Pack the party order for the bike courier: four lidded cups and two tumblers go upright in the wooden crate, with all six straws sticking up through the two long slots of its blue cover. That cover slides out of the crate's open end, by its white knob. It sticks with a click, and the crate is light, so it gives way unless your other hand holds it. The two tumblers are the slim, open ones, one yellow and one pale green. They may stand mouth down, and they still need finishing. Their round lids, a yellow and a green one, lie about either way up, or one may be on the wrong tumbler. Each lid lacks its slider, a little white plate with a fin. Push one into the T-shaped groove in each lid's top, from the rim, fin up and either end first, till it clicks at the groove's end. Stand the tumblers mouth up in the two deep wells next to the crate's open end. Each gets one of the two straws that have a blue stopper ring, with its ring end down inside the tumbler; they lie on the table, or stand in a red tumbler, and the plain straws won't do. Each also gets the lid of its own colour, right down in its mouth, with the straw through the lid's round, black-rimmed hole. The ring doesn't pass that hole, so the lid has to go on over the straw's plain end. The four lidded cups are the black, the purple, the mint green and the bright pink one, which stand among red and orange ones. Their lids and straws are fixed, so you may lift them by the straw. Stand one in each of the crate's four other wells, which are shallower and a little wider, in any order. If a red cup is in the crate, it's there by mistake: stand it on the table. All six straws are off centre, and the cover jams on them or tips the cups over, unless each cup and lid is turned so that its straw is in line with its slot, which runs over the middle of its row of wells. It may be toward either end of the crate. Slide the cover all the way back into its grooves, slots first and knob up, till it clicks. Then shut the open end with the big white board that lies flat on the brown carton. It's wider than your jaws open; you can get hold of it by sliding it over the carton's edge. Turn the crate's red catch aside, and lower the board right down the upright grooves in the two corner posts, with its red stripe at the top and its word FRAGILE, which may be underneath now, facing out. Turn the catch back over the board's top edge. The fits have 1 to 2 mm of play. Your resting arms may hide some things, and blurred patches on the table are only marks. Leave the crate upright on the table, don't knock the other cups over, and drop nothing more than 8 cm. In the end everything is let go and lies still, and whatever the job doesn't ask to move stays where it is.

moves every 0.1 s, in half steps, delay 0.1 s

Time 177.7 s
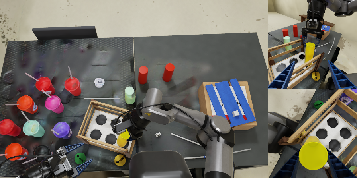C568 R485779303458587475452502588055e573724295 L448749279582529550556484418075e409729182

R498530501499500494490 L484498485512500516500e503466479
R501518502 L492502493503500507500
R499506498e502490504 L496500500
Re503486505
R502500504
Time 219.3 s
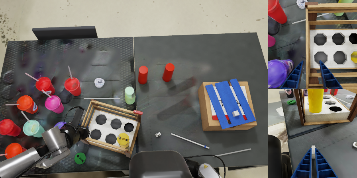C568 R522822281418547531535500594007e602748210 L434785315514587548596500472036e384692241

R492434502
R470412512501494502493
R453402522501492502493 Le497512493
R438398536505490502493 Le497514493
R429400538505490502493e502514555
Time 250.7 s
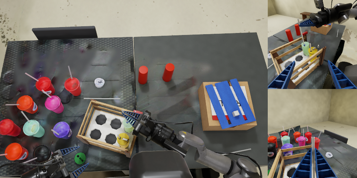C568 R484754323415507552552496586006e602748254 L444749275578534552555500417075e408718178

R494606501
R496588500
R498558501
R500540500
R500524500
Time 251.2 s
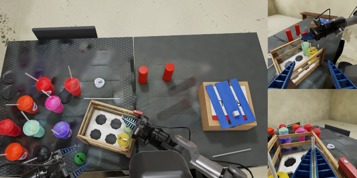C568 R483775323415508552552497585006e595755248 L444749275578534552555500417075e408718178

R500522500
R500512500
R499506498
hold
hold
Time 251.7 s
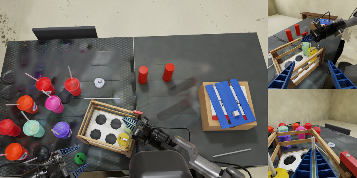C568 R483779323415508552552497585006e594756247 L444749275578534552555500417075e408718178

hold
R500500500500500500518 L498510501497500504500
R500500500500500500518 L496518500496502506500
R500500500500500500513 L489540501493504514500
L482560504491506522500
R512498492 L474584506487510528500
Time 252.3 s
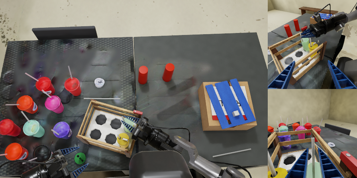C568 R482779323415508552552497585022e594756247 L442755276576542549554501416075e405716180

R524498484 L468600507483512535500
R550494474 L464610508480512538500
R566490466498500496500 L464614508480514541500
R589478453497500493500 L461616507479516543500
R603462447496500491500 L459614506479516543500
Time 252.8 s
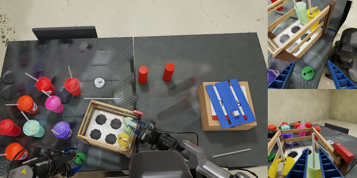C568 R493777316415510551551497586022e604750241 L433783277560573532544503410075e393711194

R612454442495498489500 L460608504479514543500
R614446441495496489500 L461602503480514543500
R615444443495494489500 L469580504483512535500e485526576
R615444443494492487500 L474562506487510528500e497544555
R615448443490488485500 L488540508493506517500
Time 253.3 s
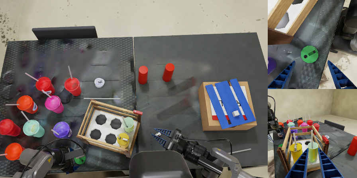C568 R521763302414518548548497588022e624721228 L422808278531594511533500406075e384710215

R613450440488484484500e512326459 L495524504495504509500
R595458444488484484500e489370445 L497512504
R592460443487486482500e477394429 L499504503
R574470451490490483500e476420440
R556480464493494486500e480446454
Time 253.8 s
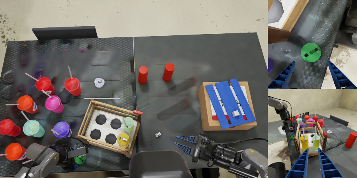C568 R543750290412529536538500593022e627689218 L420813279525597508531500405075e384715220

R527494487497498493500
R508500498
hold
hold
hold
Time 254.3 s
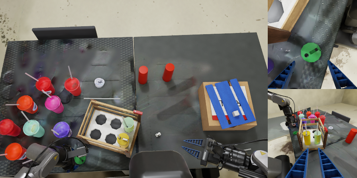C568 R548749287412534534536500593022e625683213 L420813279525597508531500405075e385716220

hold
L505512502
L509524505
L512534506
L512540506
L512536503
L510530502
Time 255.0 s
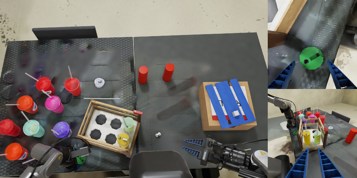C568 R548749287412534534536500593022e625683213 L422821280525597507531500405075e386722221

L505516502
L501504502
hold
hold
hold
L501498502501500502460
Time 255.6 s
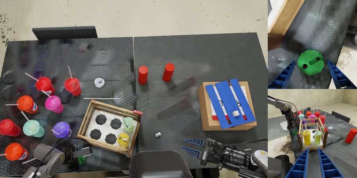C568 R548749287412534534536500593022e625683213 L423824280525597507530499405075e387725221

L501498502501500502460
L502500499500500500460
L499500498500500500460
L499500498500500500460
L500500500500500500460
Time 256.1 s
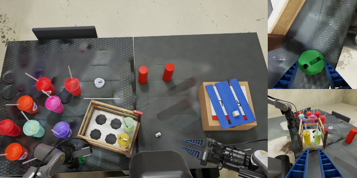C568 R548749287412534534536500593022e625683213 L423823280524597508531500405060e387725221

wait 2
L502488499
L502478499
L503450501497498499490
L506426499496496500490
L520402510496494500490
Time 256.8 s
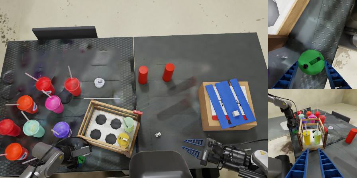C568 R548749287412534534536500593022e625683213 L424816280525597507532498405060e386720222

L536390511494490501490
L546384518496490500490
L552386520496492500490
L556388524497492499490
L561390531499490498490
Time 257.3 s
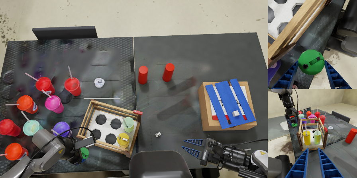C568 R548749287412534534536500593022e625683213 L435788283525597503542492409060e383708230

L570404544501488497490e505466575
L580418557505486496490e514482589
L585434568506484495490
L593444573508484494490
L594456577509482496490
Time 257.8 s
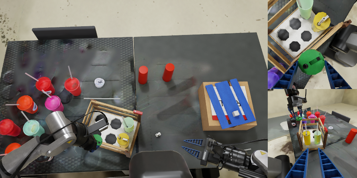C568 R548749287412534534536500593023e625683213 L452768293527596506554490416060e385705248

L594462577508482498490e561502610
L578482562504484503490e557486592
L561498549503486505490
L534514526502492504490
L517520512501496502490
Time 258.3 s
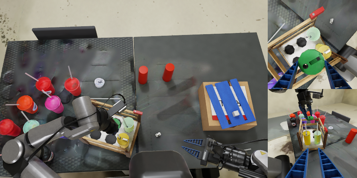C568 R548749287412534534536500593023e625683213 L473762311525595516568494427060e400708274

L504514505e500482504
L502504499e496476502
L496498502
hold
hold
